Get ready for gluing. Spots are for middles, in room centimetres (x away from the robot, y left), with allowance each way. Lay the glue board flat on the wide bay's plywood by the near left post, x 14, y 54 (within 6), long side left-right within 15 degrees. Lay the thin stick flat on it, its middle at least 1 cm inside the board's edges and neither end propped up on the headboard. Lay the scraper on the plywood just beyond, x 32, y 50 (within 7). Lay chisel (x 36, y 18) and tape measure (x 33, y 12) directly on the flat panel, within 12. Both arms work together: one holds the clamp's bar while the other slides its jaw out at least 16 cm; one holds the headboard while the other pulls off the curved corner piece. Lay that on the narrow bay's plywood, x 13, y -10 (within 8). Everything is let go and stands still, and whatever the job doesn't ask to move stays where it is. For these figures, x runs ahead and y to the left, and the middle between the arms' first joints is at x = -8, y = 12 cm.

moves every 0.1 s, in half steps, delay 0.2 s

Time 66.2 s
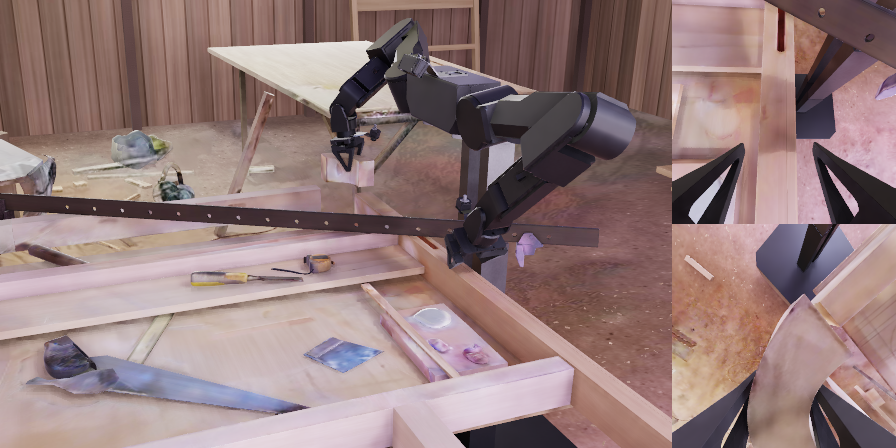C520 R511667821516598494458501409049e547573857 L572675659481582553593498536077e604577589

R462494355493488507490 L495484505
R462496344491482506490 L495494503
R461498359495484507490 L495494503
R458500372501494504490 L495494503
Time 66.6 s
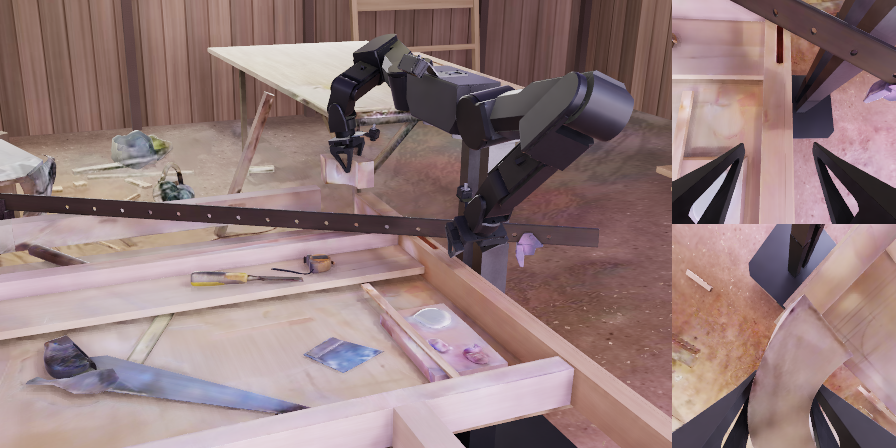C520 R511664799518598493456502410049e531583856 L572670659481582554593498536077e603569591

R454504373 L495494503
R466512384 L496494503
R479512396e378530402 L498496502
R483532426e417542425
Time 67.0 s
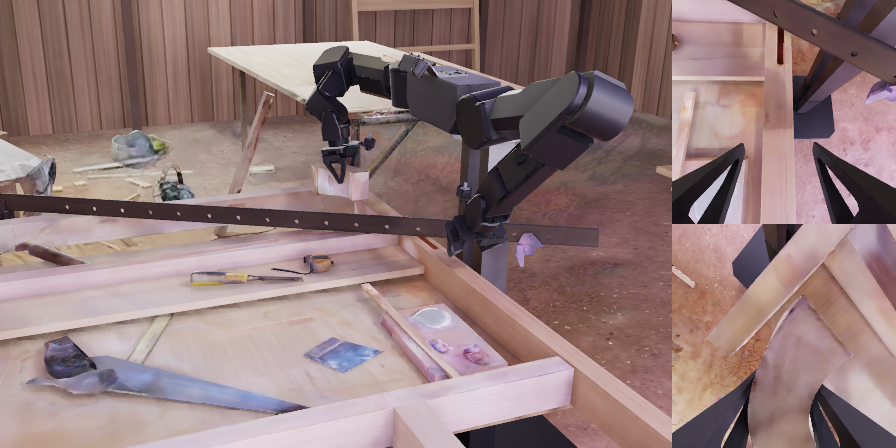C520 R505664772516598492459499409049e498590843 L572669660480582554594499535077e603569591

R491560447
R500576478
R502588491
R507578494
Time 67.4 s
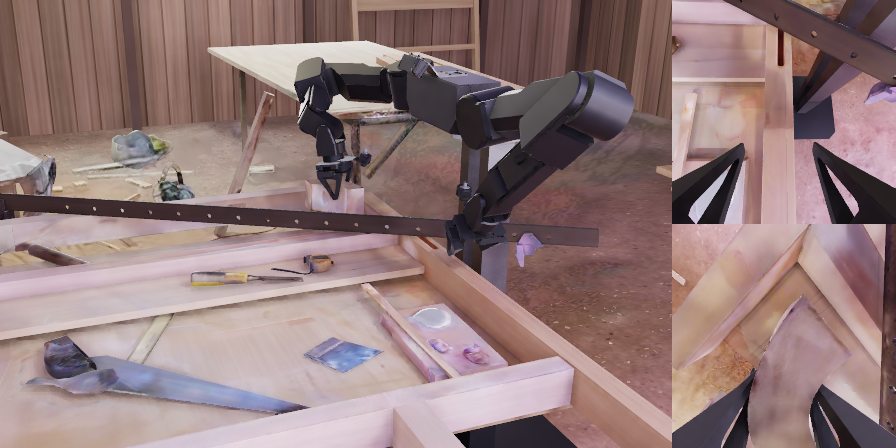C520 R502672759514599492460499408049e482597830 L571669660480582554594499535077e603569591

R505560493
R498538488
R500526490
R498512490
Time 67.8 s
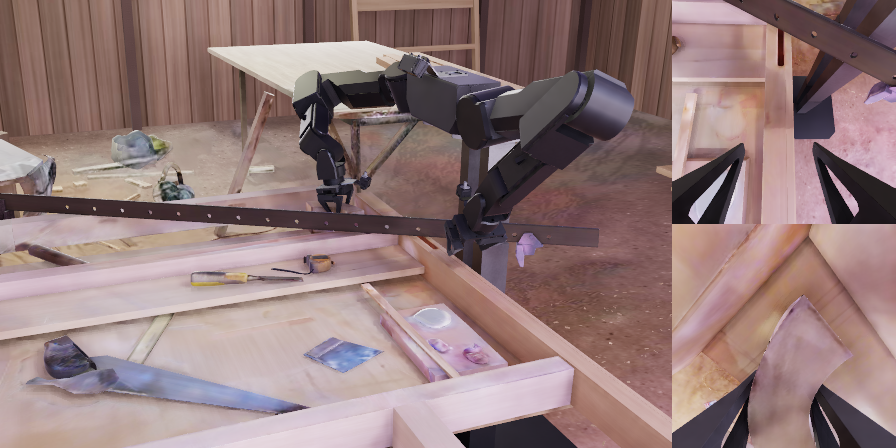C520 R502686760516599494460500408049e480606827 L571669660480582554594499535077e603569591

R500504490
R500500490
R500500490
R500500490
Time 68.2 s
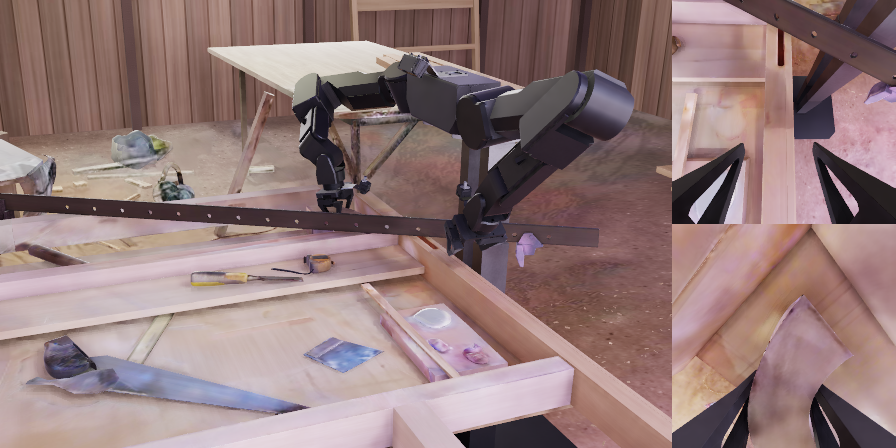C520 R502689760516599494460501408049e480608827 L571669660480582554594499535077e603569591

R500500490
R498500492
R499500494
hold
R500498498500500502532
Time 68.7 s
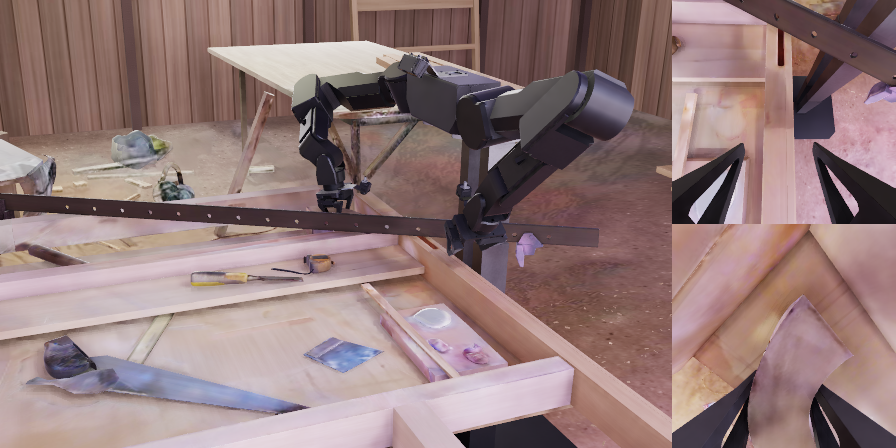C520 R502689759516598494461500408049e479608826 L571669660480582554594499535077e603569591

R500498500500500502532
R502488500500498498528
R500478500500500500508
R496450499
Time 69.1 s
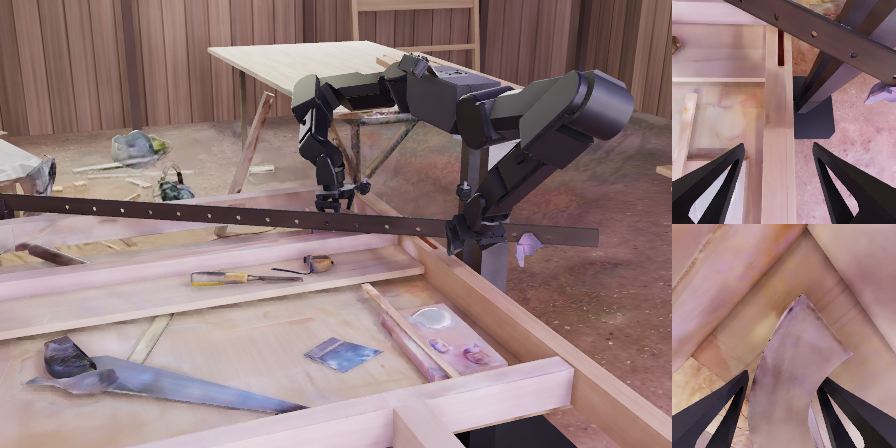C520 R503689759517598494461501408079e479607826 L571669660480582554594499535077e603569591

R496426501
R494416501
R493416507
R493438507
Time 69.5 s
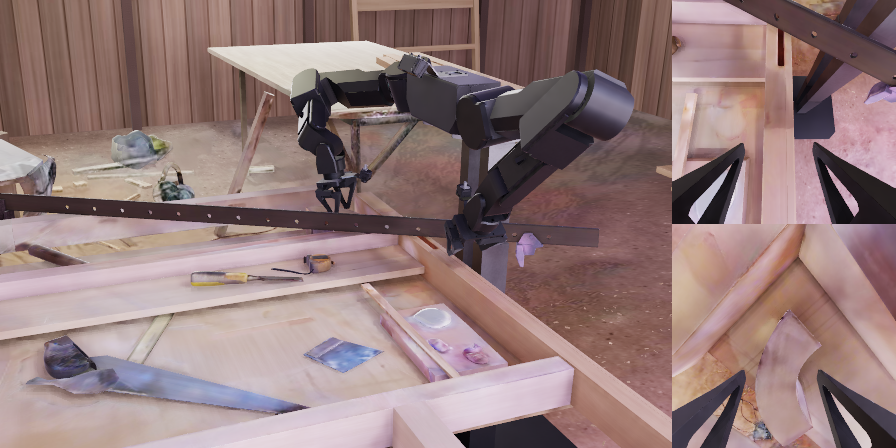C520 R503678757518598493461501408079e479603826 L571669660480582554594499535077e603569591

R496460509
R502482512
R500492510
R500498510
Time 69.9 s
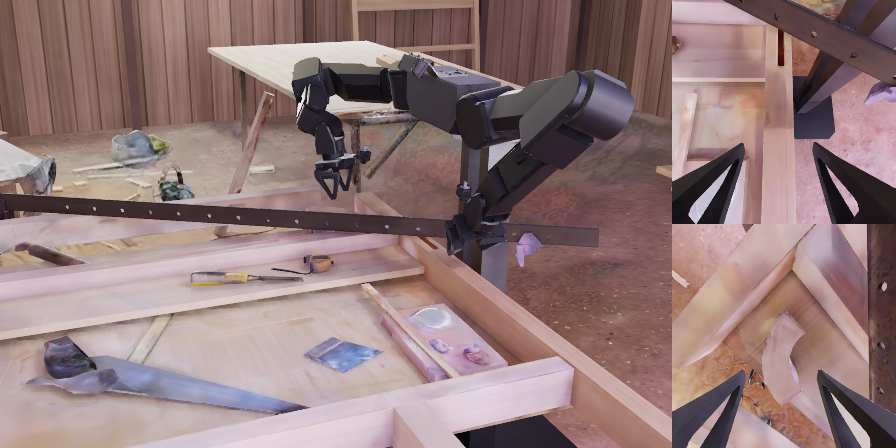C520 R502667756517598492461499408079e480595827 L571669660480582554594499535077e603569591

R502498510
R500498510
R502498510
R501498506
hold
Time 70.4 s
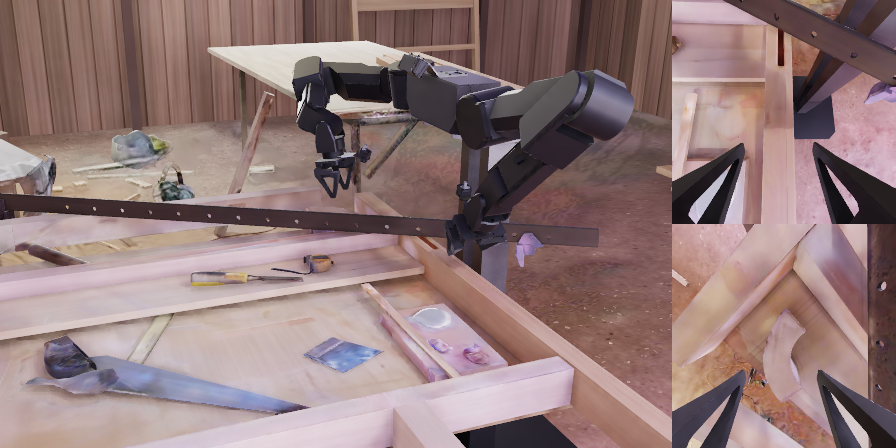C520 R502667757516598493461499408079e480594828 L571669660480582554594499535077e603569591

hold
hold
hold
hold
